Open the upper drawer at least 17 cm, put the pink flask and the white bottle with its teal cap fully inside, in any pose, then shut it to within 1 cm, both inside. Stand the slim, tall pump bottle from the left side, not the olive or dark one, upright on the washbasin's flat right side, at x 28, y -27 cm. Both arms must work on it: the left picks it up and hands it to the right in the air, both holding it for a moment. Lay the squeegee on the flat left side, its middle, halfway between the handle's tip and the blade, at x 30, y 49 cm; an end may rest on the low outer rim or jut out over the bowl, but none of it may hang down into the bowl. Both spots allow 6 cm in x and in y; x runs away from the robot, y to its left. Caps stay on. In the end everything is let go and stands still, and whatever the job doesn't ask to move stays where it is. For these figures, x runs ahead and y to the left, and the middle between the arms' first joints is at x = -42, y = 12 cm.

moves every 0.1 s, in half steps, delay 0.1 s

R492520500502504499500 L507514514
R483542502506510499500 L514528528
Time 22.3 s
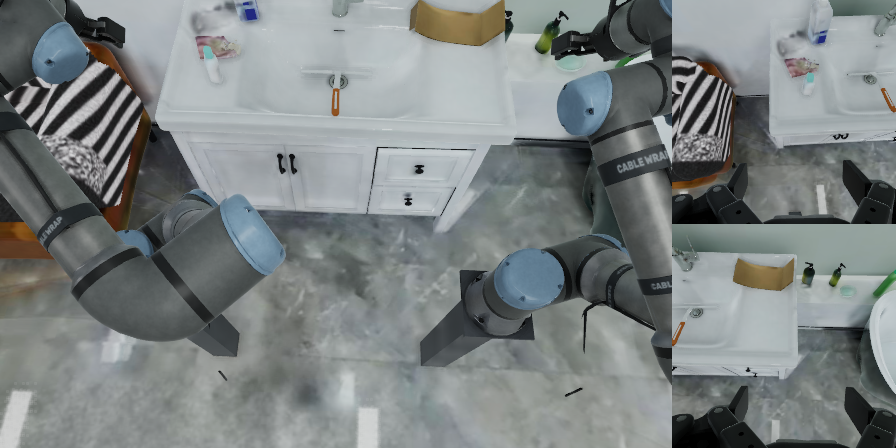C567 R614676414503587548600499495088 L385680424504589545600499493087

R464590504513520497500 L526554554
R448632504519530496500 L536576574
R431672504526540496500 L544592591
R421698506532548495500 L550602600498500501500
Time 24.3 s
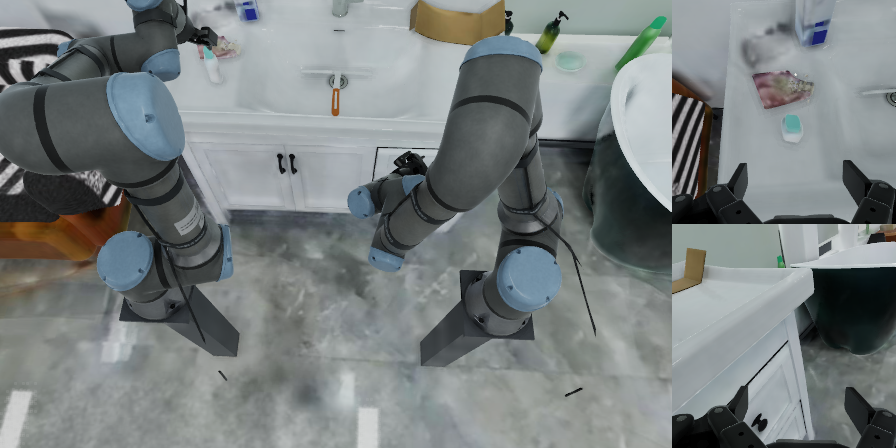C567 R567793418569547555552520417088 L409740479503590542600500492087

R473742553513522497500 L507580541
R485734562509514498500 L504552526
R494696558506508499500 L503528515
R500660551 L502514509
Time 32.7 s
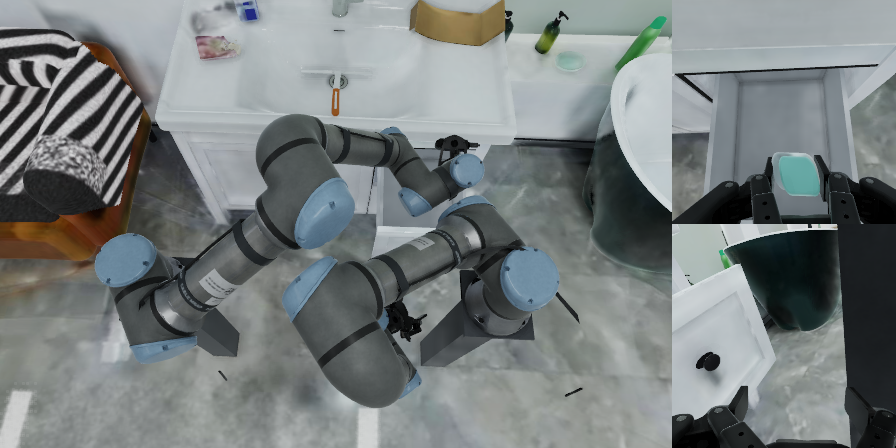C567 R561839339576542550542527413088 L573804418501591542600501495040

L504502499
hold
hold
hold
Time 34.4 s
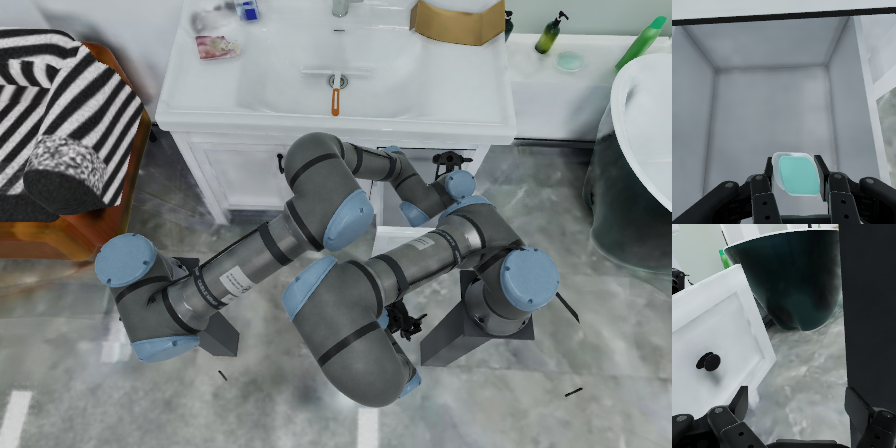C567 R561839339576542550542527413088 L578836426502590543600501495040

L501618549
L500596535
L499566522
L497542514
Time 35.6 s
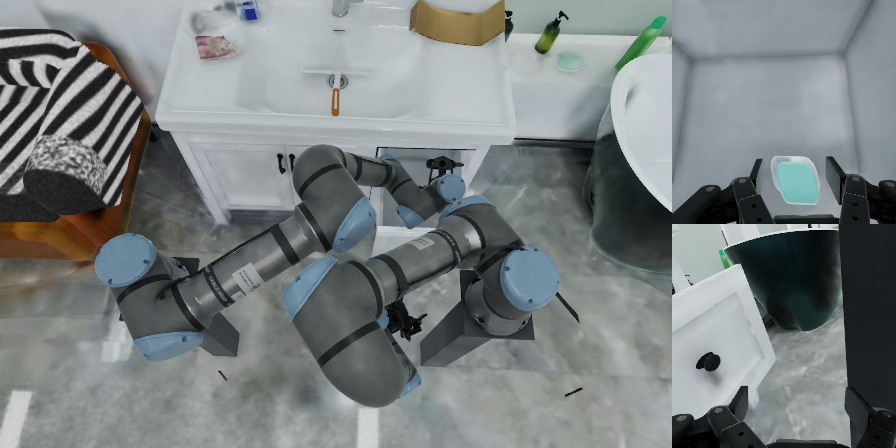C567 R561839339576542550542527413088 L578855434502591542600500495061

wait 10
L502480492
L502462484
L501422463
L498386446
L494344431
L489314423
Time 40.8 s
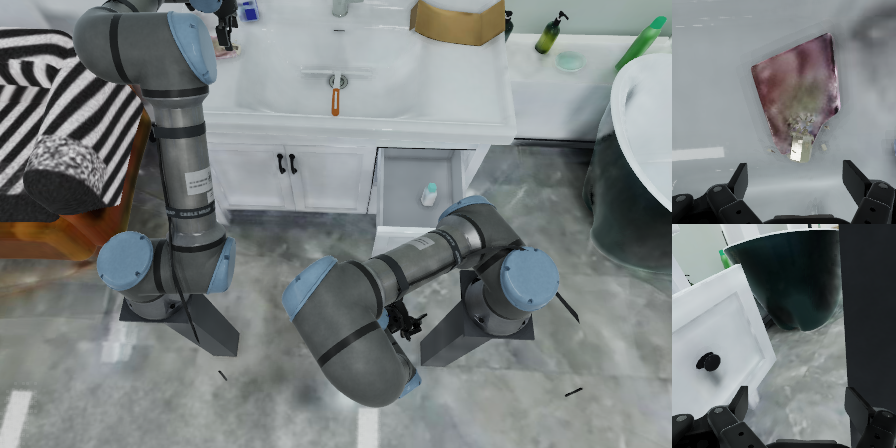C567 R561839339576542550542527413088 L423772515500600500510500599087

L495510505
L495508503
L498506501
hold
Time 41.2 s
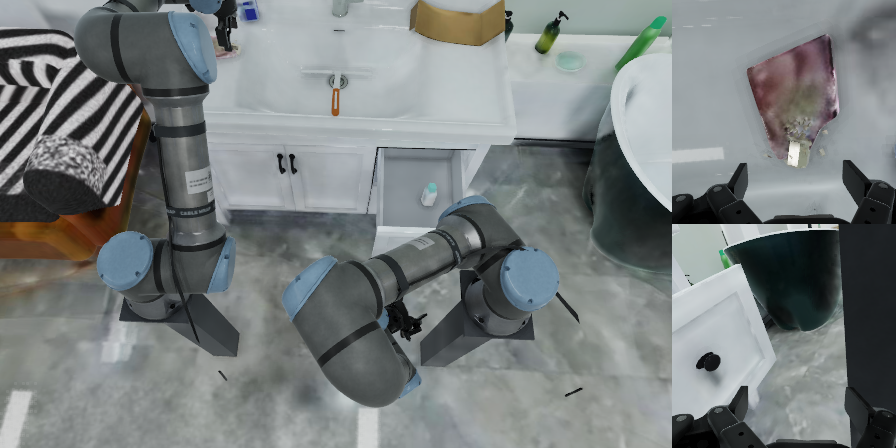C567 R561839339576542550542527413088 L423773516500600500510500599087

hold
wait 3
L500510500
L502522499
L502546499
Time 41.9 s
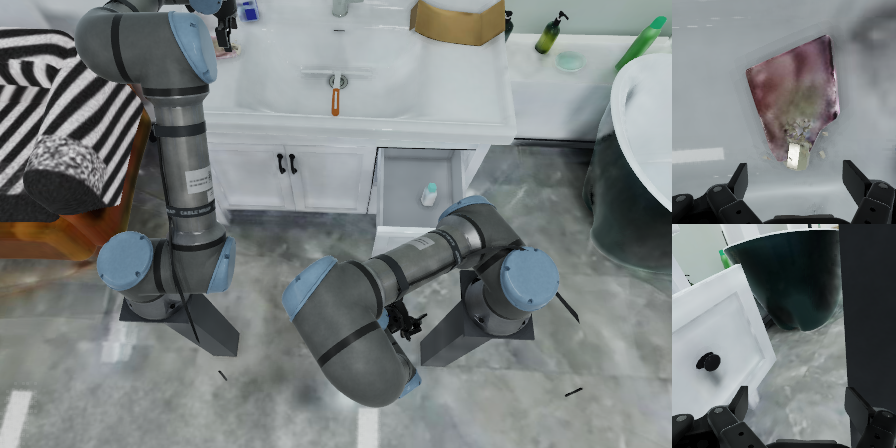C567 R561839339576542550542527413088 L422774516500600500510500599087

L503566497
L503570497
L503568497
L503550497
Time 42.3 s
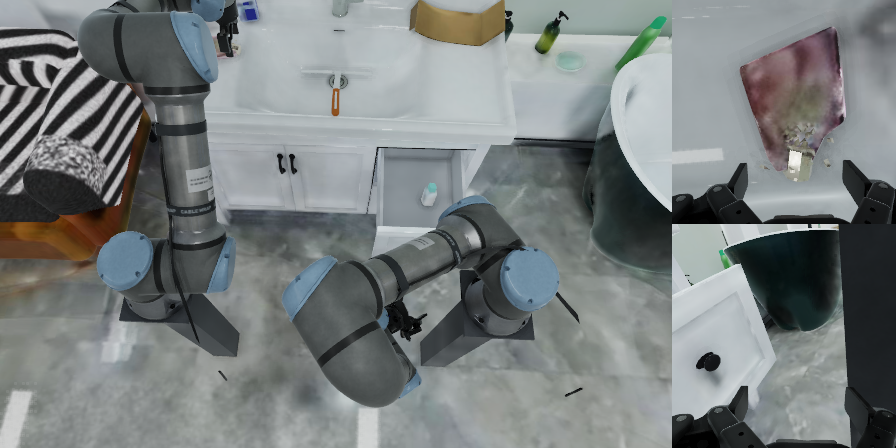C567 R561839339576542550542527413088 L422780516500600500510500599087

L503534497
L503520497500500500460
L503512497500500500460
L502506499500500500460
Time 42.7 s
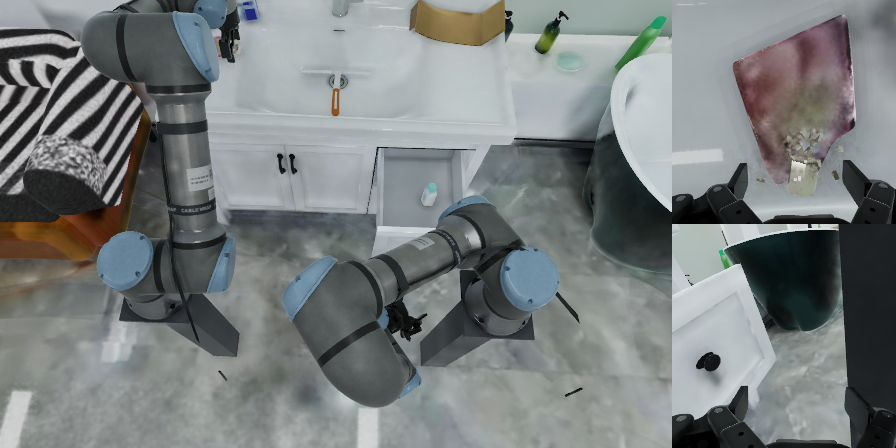C567 R561839339576542550542527413088 L422785516500600500510500599087

hold
L502498500498500500460
L500498500498500500460
L500498500498500500460
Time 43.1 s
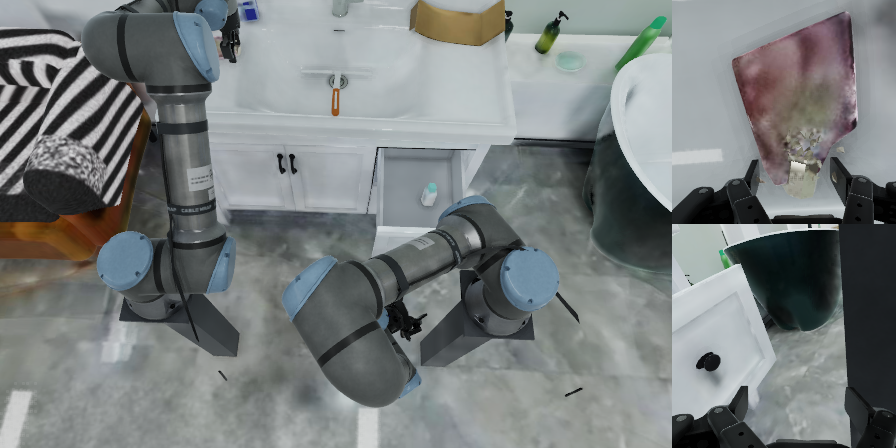C567 R561839339576542550542527413088 L423786516500600500510500599068

L500496500500500500460
L500496500500500500460
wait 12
L500474500
L500452500
L515418487500504500490
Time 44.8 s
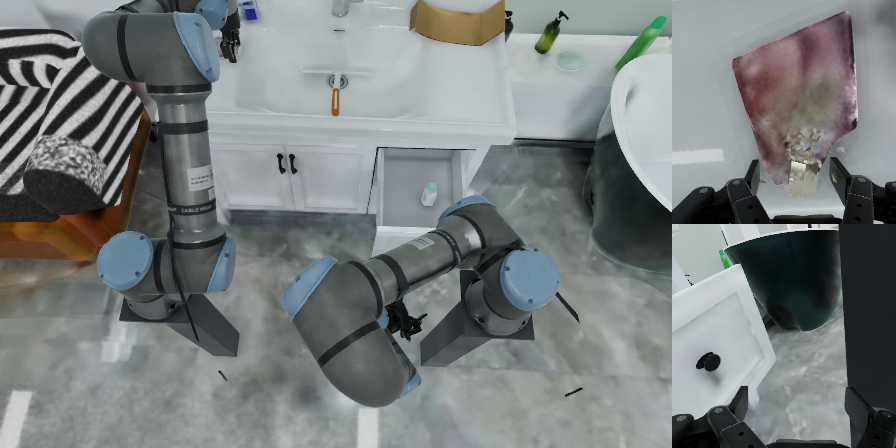C567 R561839339576542550542527413088 L423786516500600500510500599067

L528386478500508500490
L572394441502520499490
L608412408502532499490
L643440375500542498490
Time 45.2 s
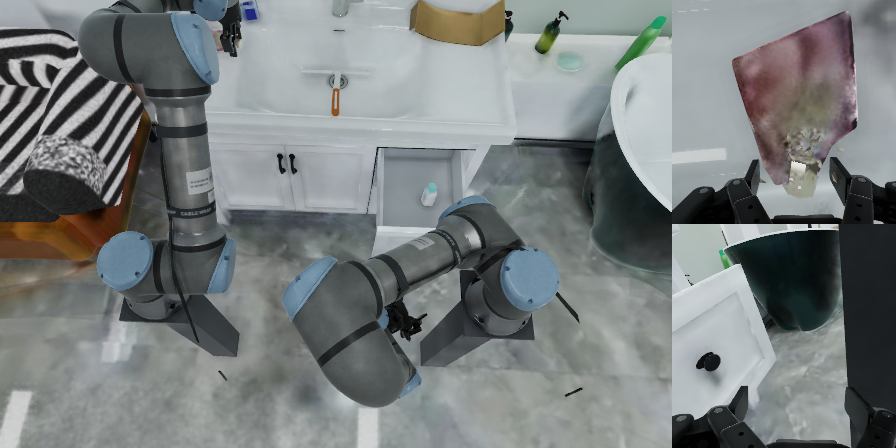C567 R561839339576542550542527413088 L427776513500600499513501599067

L666460356500550500490
L679472345502554500490
L684480340502556500490
L685482336502558500490
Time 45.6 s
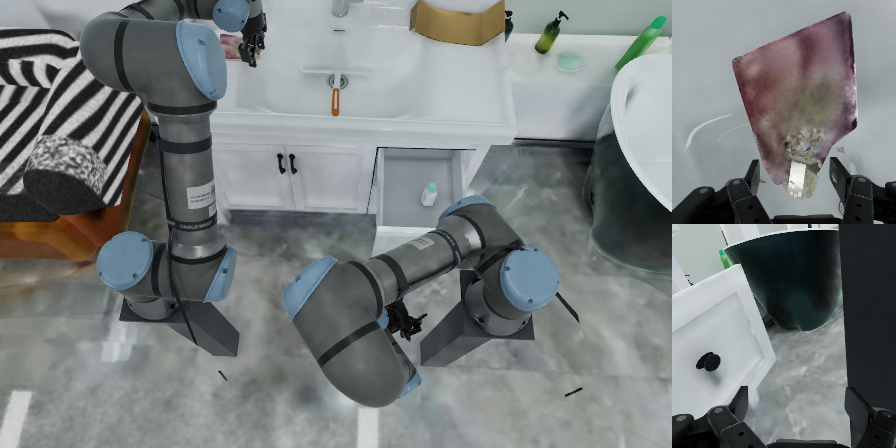C567 R561839339576542550542527413088 L445771496500600499532501595067

L685484336502560500490
L687484335500560500490
L687484335500560500490
L687486335500562500490
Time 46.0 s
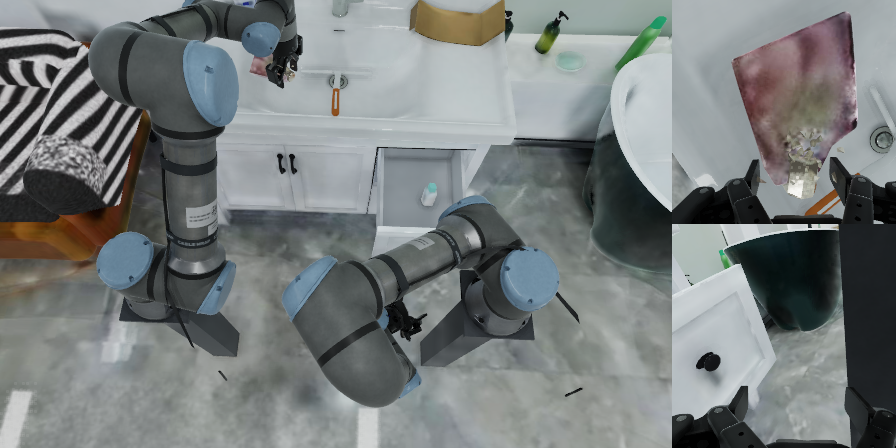C567 R561839339576542550542527413088 L468770477500600499554501584067

L687486335502562499490
L687486335502562499490
L687486335502562499490
L689486335500562498490
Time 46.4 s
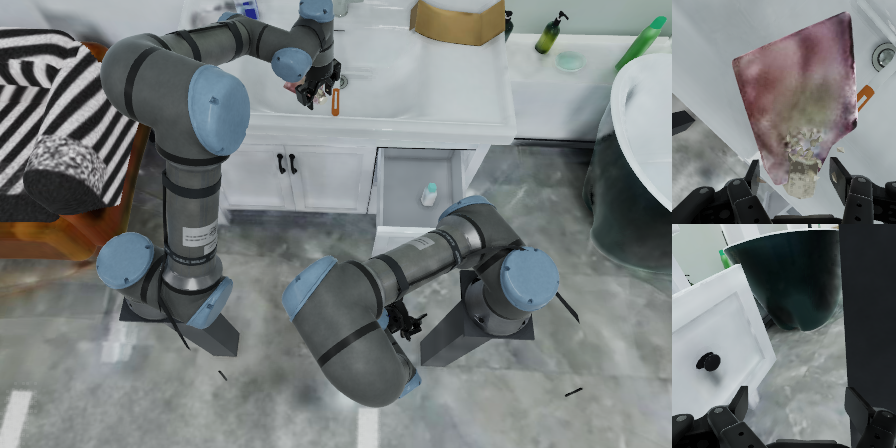C567 R561839339576542550542527413088 L491769457500600499574501567067

L689484335500560500490
L689484335500560500490
L689484335500560500490
L689490335500560500490
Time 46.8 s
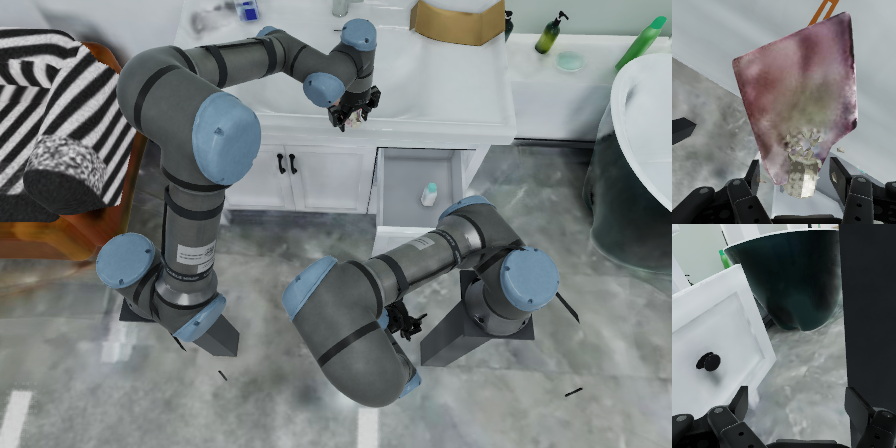C567 R561839339576542550542527413088 L514768437500600500588500547067

L689490335500558500490
L686512339500556500490
L684534340500554500490
L661586366500546498490
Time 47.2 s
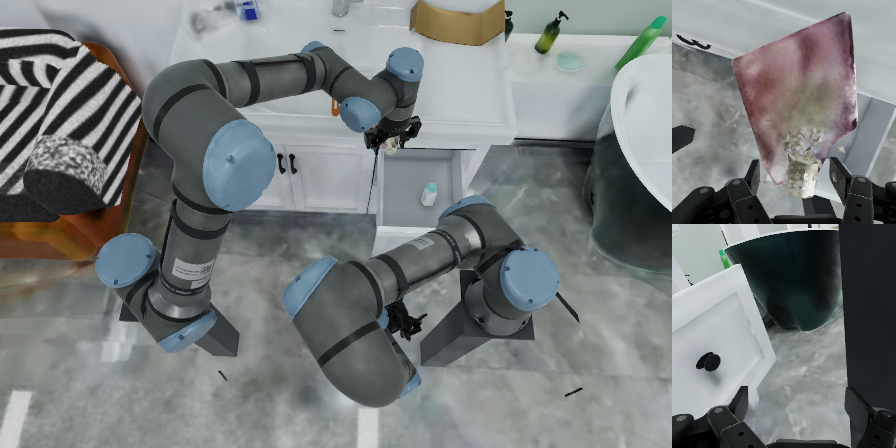C567 R561839339576542550542527413088 L536768417500600500597501524067

L638632387500540498490
L600676425500528498490
L568708455500518498490
L544726478500510500490
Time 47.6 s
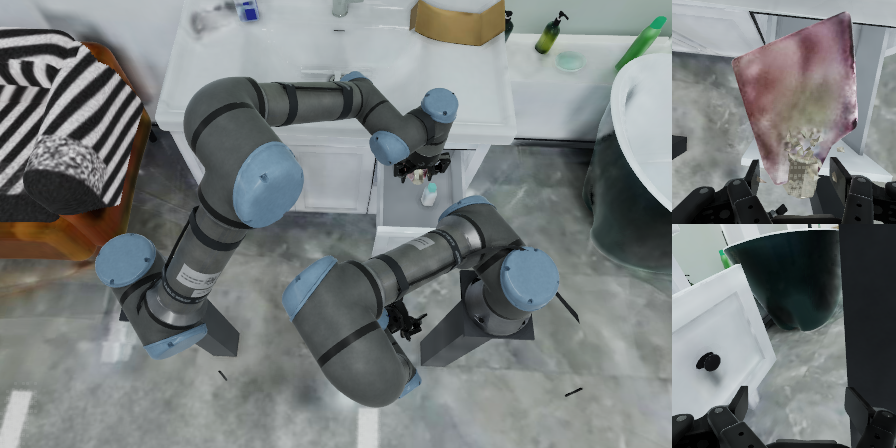C567 R561839339576542550542527413088 L553783403500600500600500507067

L529738492
L518742500
L514744503
L509746504
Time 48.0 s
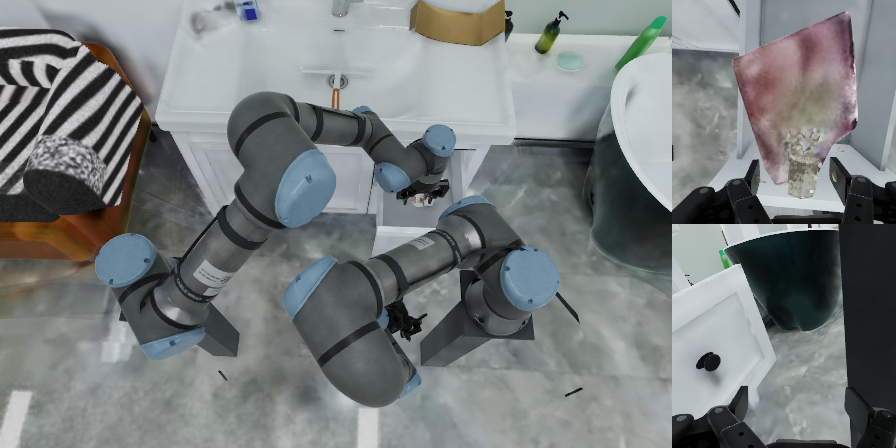C567 R561839339576542550542527413088 L557811401499600499600501504067

L507746506
L505732505
L503720503
L501690502
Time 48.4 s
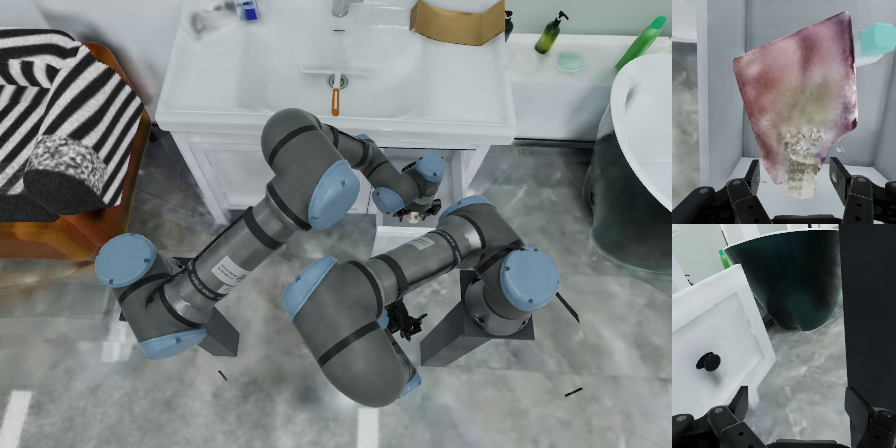C567 R561839339576542550542527413088 L558841401499600499600501504067

L501666502
L501630502
L503602503
L503566503
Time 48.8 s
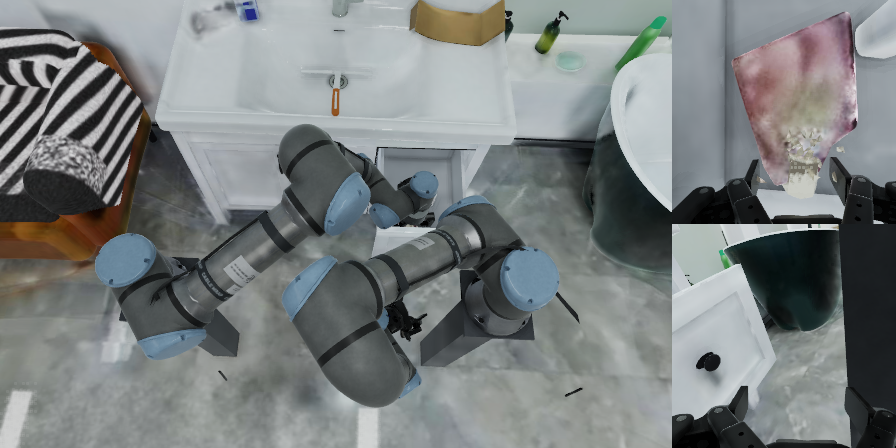C567 R561839339576542550542527413088 L558862401499600499600501504067

L503538505
L503518505502500499514
L503506505502500499514
L505500505500500498514
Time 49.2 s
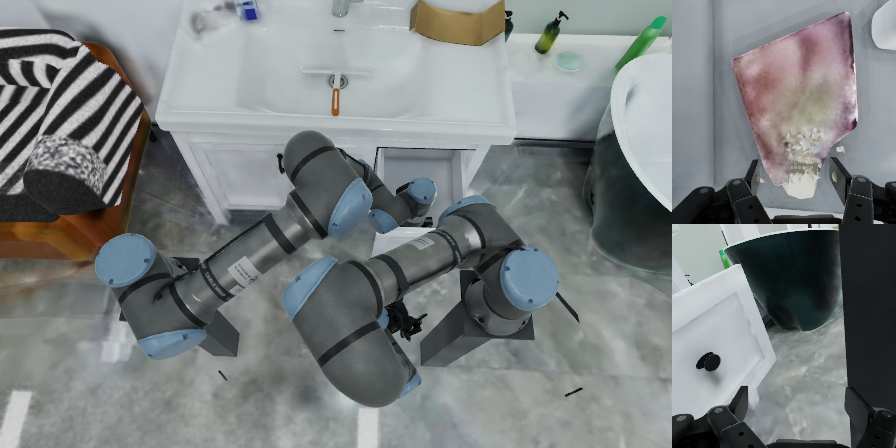C567 R561839339576542550542527413088 L558868401499600500600501504067

L503498503500500500514
L503498503500500500514
L503498503
hold
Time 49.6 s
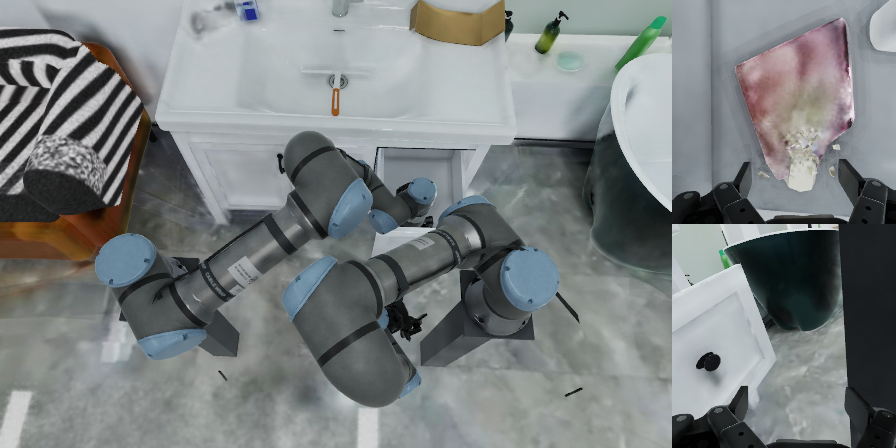C567 R561839339576542550542527413088 L558869402500600500600500504081

hold
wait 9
L498480500
L498462500
L500414500
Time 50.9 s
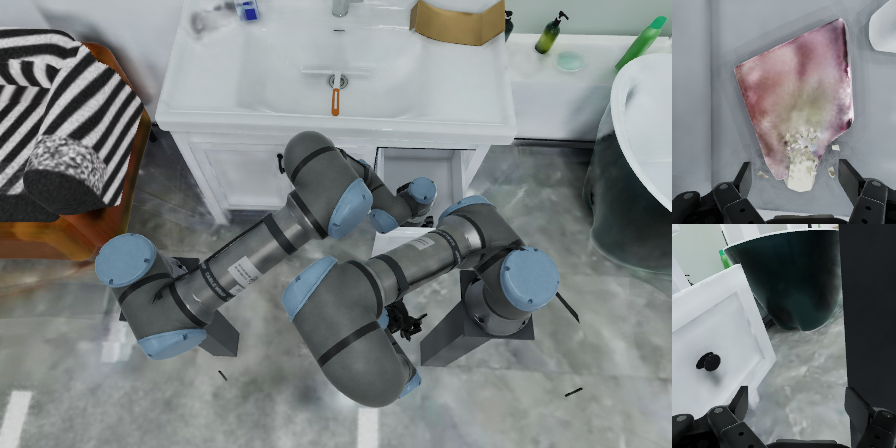C567 R561839339576542550542527413088 L558868401500600500600500504081

L503370503
L503326503
L501292502
L499272504
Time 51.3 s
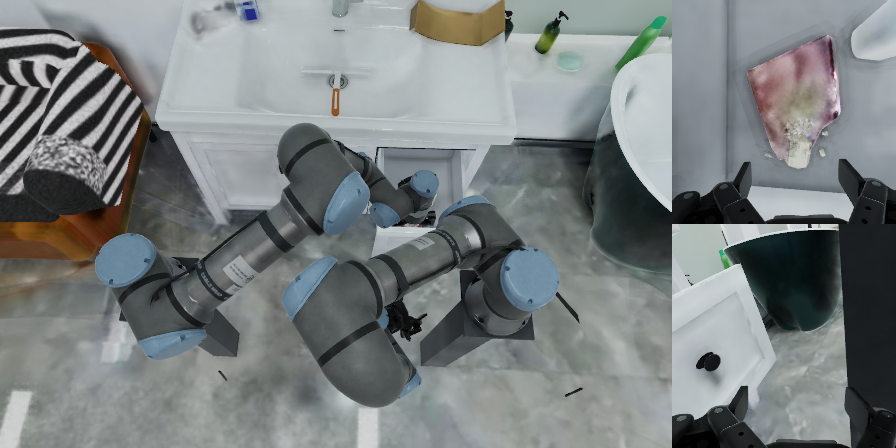C567 R561839339576542550542527413088 L558856401499600500600501504081

L497258505
L494252507
L492250508
L487250511
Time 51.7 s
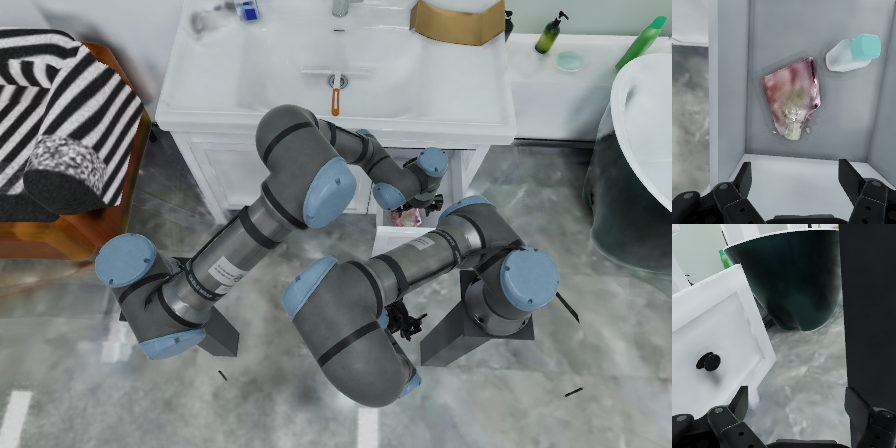C567 R561839339576542550542527413088 L558828402500600500600500504081

L482250514
L464256531506500499506
L448264547510498500506
R503500523 L418286575518496500506
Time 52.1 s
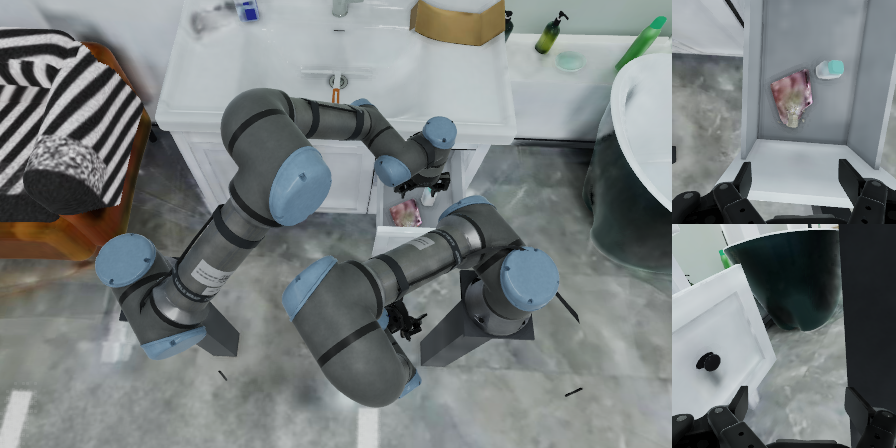C567 R561839339576542550542527413088 L556799404500600500600500504081

R506502545 L393308596524496502506
R512504595 L367342621532494503500
R518506640 L348368637536492504500
R520506659 L337392649540492503500
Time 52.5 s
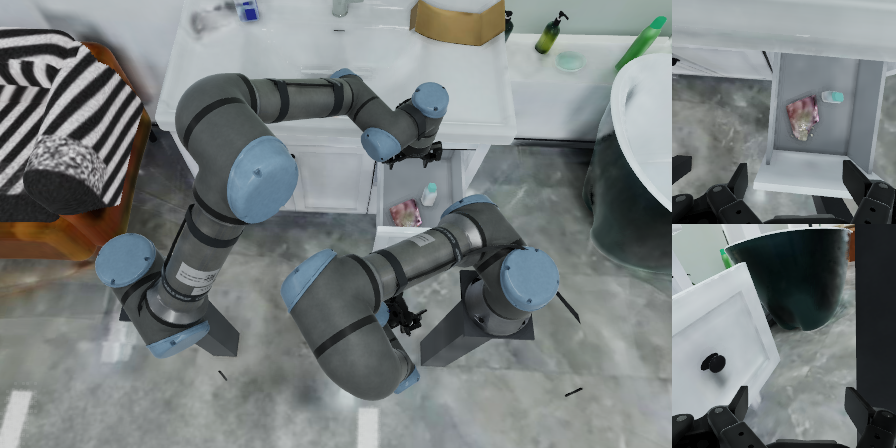C567 R562840344576542550542527413088 L545776414499600509600501506087

R521506663 L330406655542492504500
R519504638 L327414658544492504500
R516502613 L324418660544492504500
R512502589 L322420659546492505500
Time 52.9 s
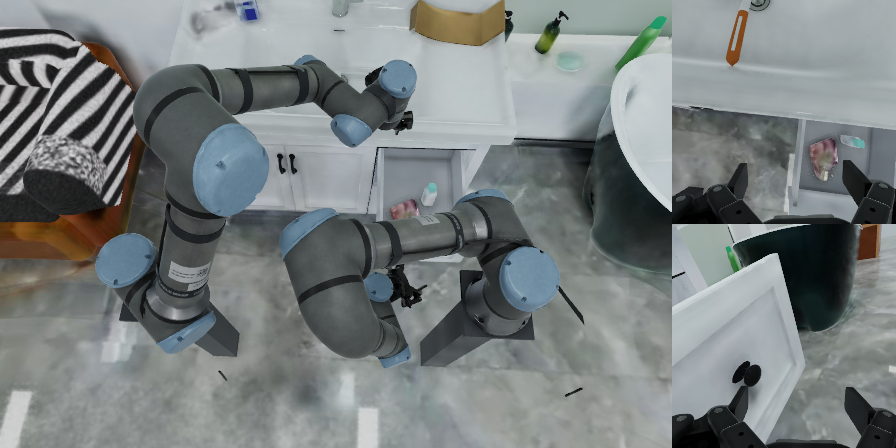C567 R563840363576542550542527413088 L525764433497596526600501509087

R509500574 L322422659546490505500
R508500570 L321422659546490505500
R506502571 L321422659546490505500
R505502583 L321422659546490505500
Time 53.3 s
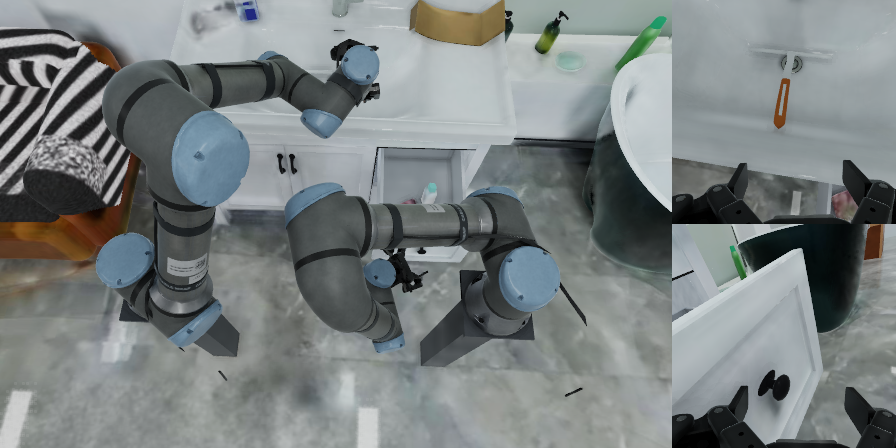C567 R565840373576542550542527413088 L504756452494590544599501512087

R506500596 L321422659546490505500
R505500616 L321420659546492505500
R506500633 L321420659544492504500
R506500647 L321420659544492504500
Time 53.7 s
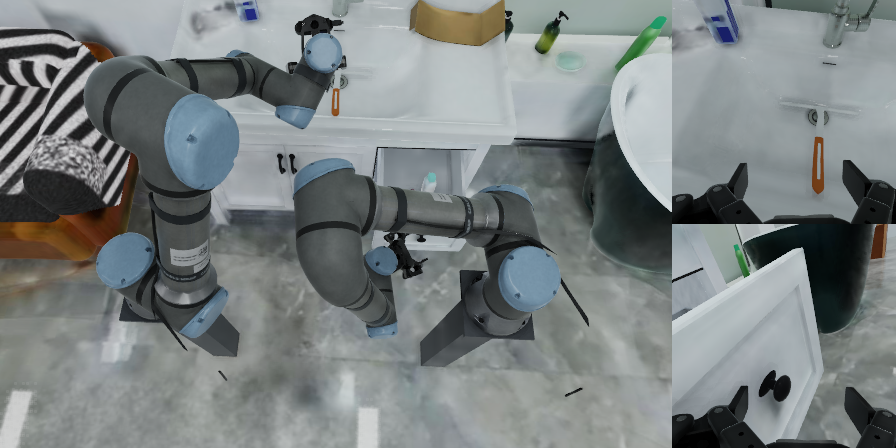C567 R566841384576542550542527413088 L483747472490580559599500516087

R506500658 L319420658544492504500
R508500664 L320426661544490504500
R507500668 L322432661544490504500
R507498670 L334448664540492505500
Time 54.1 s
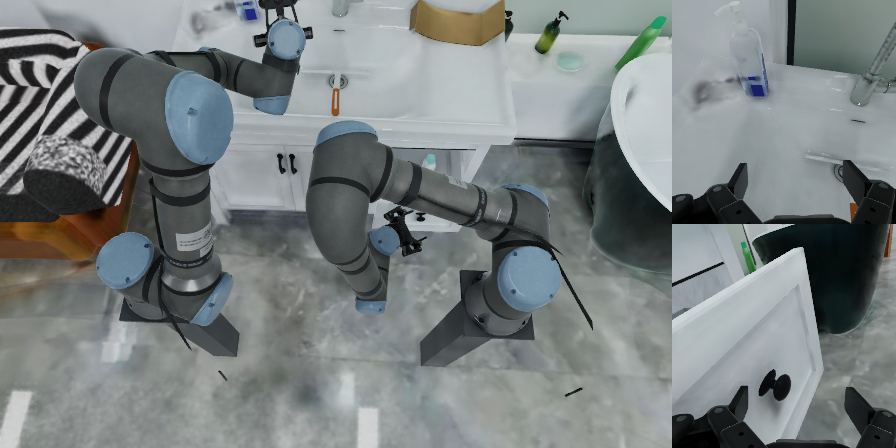C567 R566841402576542550542526413088 L462738491487568573598498519087

R509498671 L345460667536492504500
R507498662 L370484660528494505500
R507498654 L391502655522496503500
R507498635 L416526649516498502500
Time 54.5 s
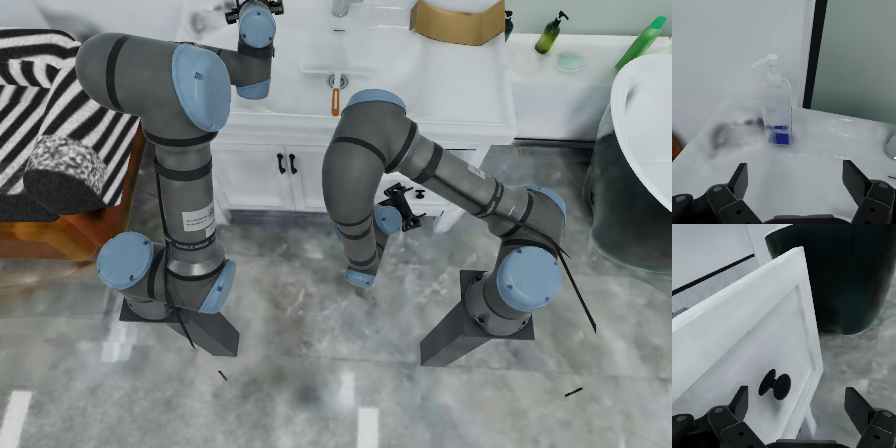C567 R567841421576542550542526413088 L443733511483556581597497522087

R507498619 L433544644510498500500
R508498596 L451550628506500499500
R506498578 L464552611
R504500552 L477538579
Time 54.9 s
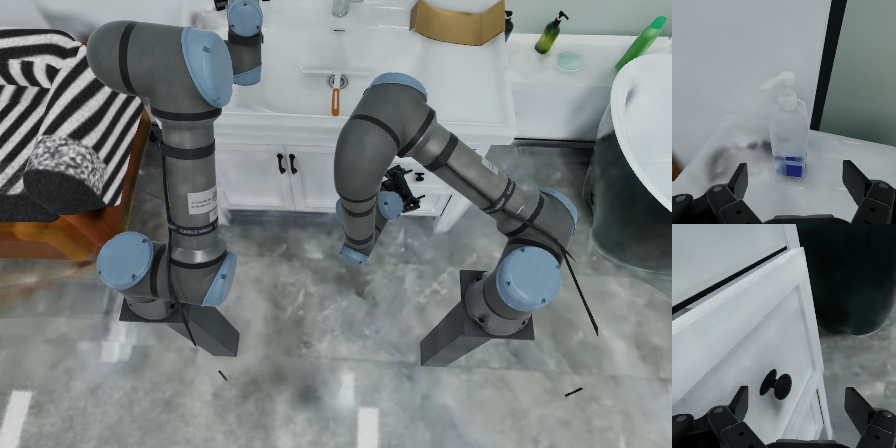C567 R568841436576542550542527413088 L435738528482551584597496523087

R503500531 L486524550
R502500517 L491512529
R502502509 L496504516
R501502504 L498500508
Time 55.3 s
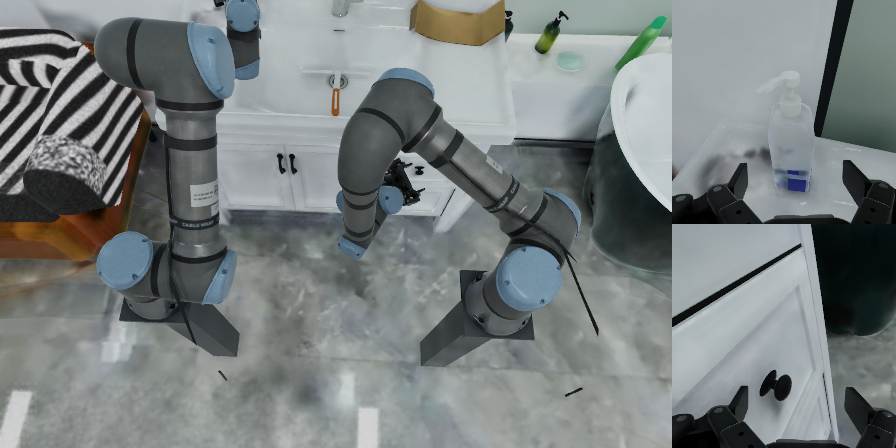C567 R568840441576542550542527413088 L432742535483551584597496522087

L499500504
hold
hold
hold
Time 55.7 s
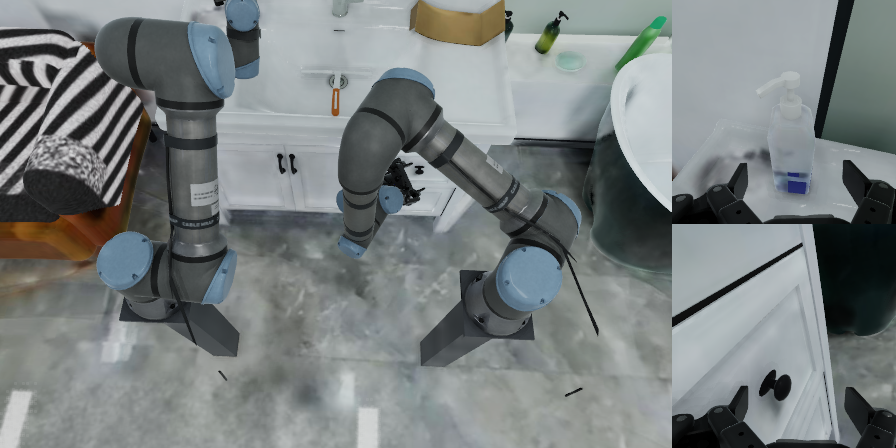C567 R568841441576542550542527413088 L432742536483551584597496522087

hold
L497506512
L496514524
L492530552500502500500
L489542573500504498500
L484554593
L484560603501506496500
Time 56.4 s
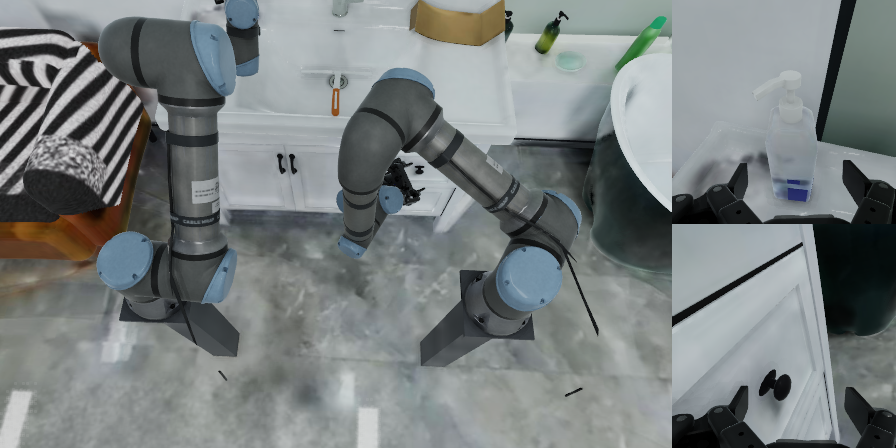C567 R568841441576542550542527413088 L431745541483551584597496522087

L484556595
L487548581
L491534555
L494522535
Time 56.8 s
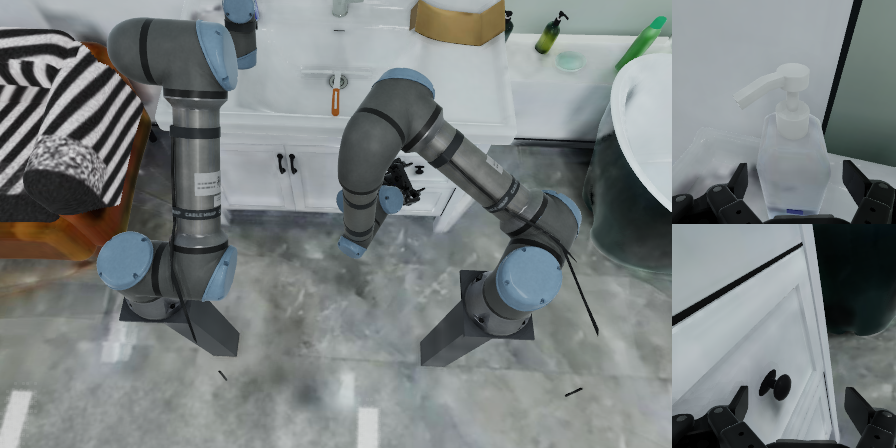C567 R568841441576542550542527413088 L430751552486551585598494520087

L497512520500502500460
L498506510500500500460
L499504504500500500460
hold
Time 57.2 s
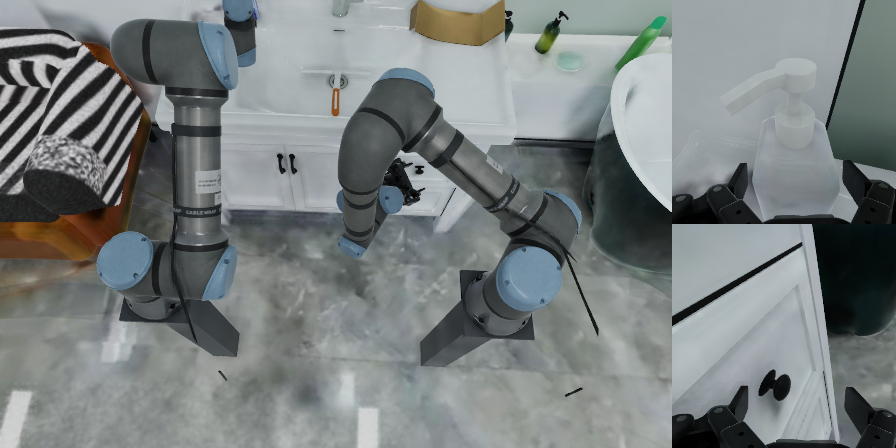C567 R568841441576542550542527413088 L429753555486551585598494519083

L500502500500500500460
L500500500500500500460
L500500498500500500460
L500500498500500500460
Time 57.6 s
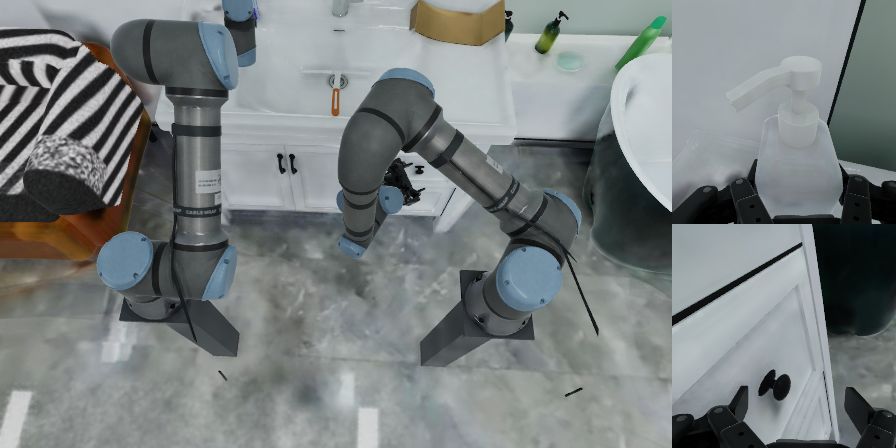C567 R568841441576542550542527413088 L429753556486551585598494519064

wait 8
R500492482 L499480494
R499484463 L501460488
R496460423496496501500 L511432463
R494438388494492501500 L522406443
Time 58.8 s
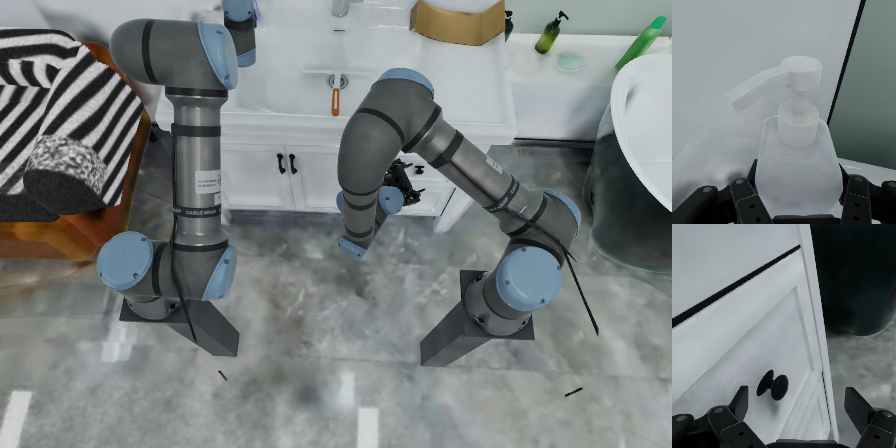C567 R568840440576542550542527413088 L429752555486551585598494520064

R486392384483470502500 L554412402
R483354391475450502500 L585430368
R479320423462428503500 L608452339
R476300453454412503500 L625468320
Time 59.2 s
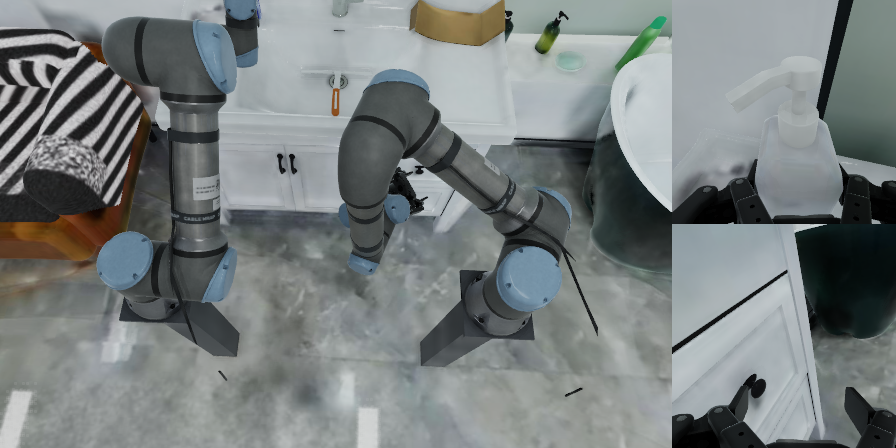C567 R566829427570546555551522417088 L434744544486552585598494520064

R475290476450402505500 L633478312
R474284490448394504500 L636482306
R473280500448390504500 L644484308502506500490
R470278505448386504500 L651486312504514501490
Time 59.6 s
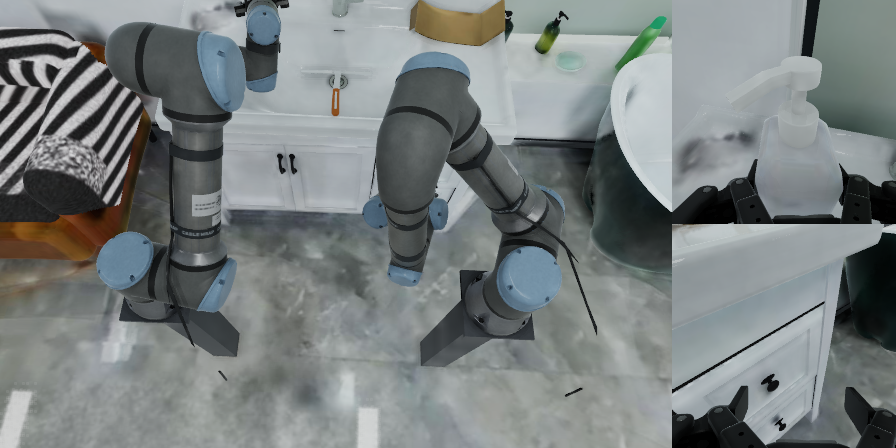C567 R563805423546560566578508438088 L450742522486552585598494519064

R460276530460380503500 L667486324504530501490
R449274552470372503500 L678488337504544501490
R429284590495366505500 L697488355503566503490
R413294623517360508500 L709490373503584503490
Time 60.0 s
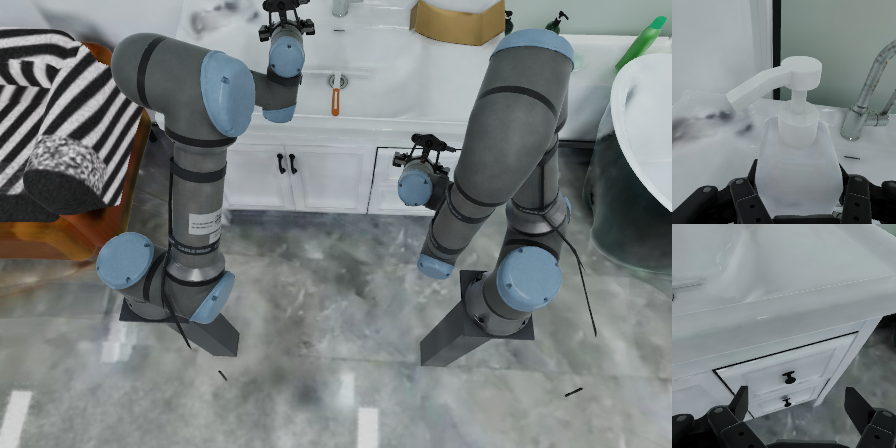C567 R559784424520573566595501470088 L469741501495551586599495509064

R399308659542358512500 L719490392505600505490
R385320689564358517500 L724490405505612505490
R379332708579360521500 L719490418507614506490
R381342716591366524500 L713488425507614506490
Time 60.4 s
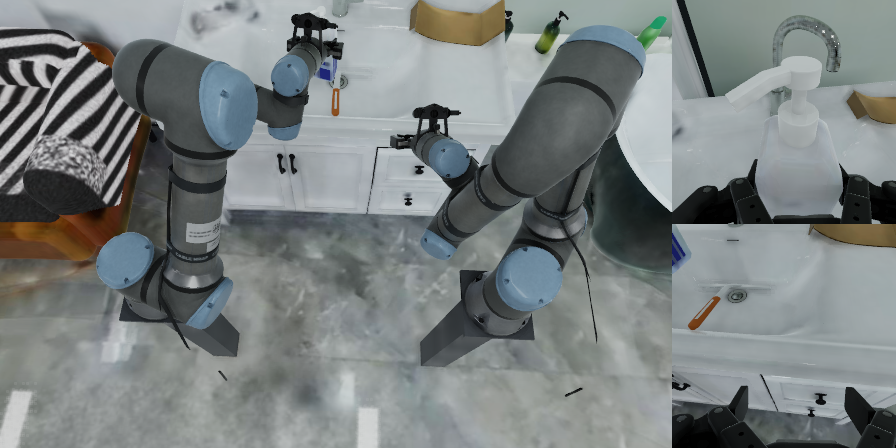C567 R550770434488573567599507511088 L495741488527551582596497471064

R400362698589384523500 L679488438505598503490
R423384671582402519500 L647492451503580503490
R455418621563432513500 L598494468504554501490
R479452571542460506500 L560494481502534500490
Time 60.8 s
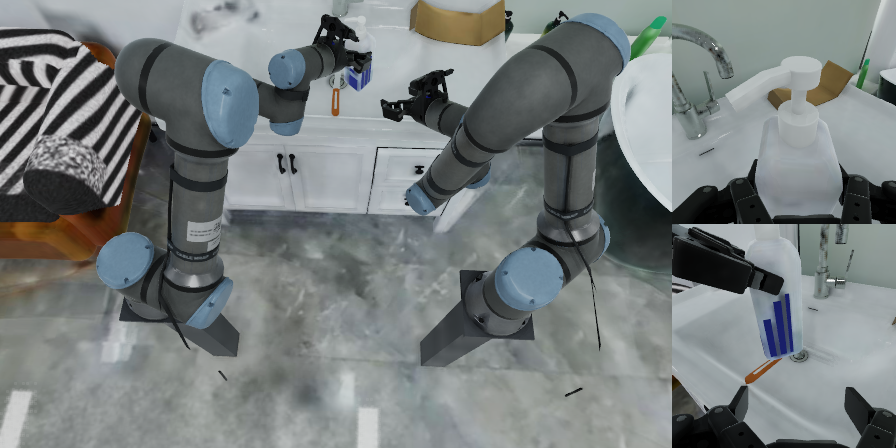C567 R536754457448548570582507556088 L517741479557551565575499434064

R493476537522480503500 L531494491502518500490
R498490518510490500500 L515494497502510500490
R500496508504496501500 L508494502
R501500504 L503496503
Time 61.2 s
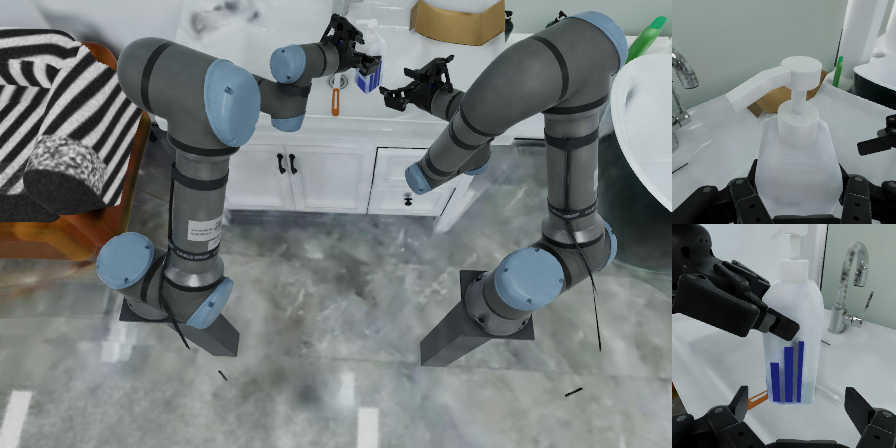C567 R534750463438538569574500567088 L523741477564550558568500426064

L501496502
hold
hold
hold
